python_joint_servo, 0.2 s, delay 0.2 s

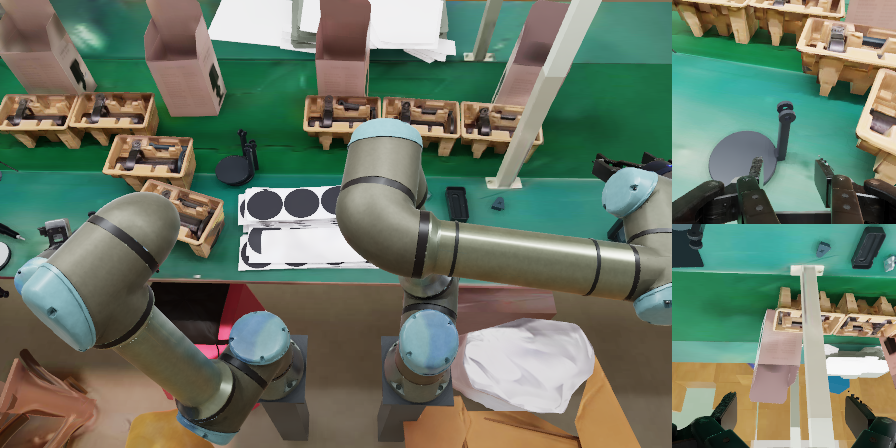R joints -9 -109 107 -73 -33 -108, 305 -535 430, 85 2 -53, -2 100 0, 87. L joints 150 -72 131 -185 -121 217, 278 637 121, 70 16 -70, 23 -97 0, 46. Camera -337 -1 1218, 52 2 -85, 2 -100 -1
right.servo_j([-0.157, -1.896, 1.862, -1.277, -0.580, -1.877])
right.gripper.move(0.087)
left.servo_j([2.610, -1.262, 2.287, -3.222, -2.111, 3.780])
left.gripper.move(0.046)

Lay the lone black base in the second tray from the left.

right.gripper.move(0.088)
left.servo_j([2.619, -1.198, 2.283, -3.321, -2.154, 3.771])
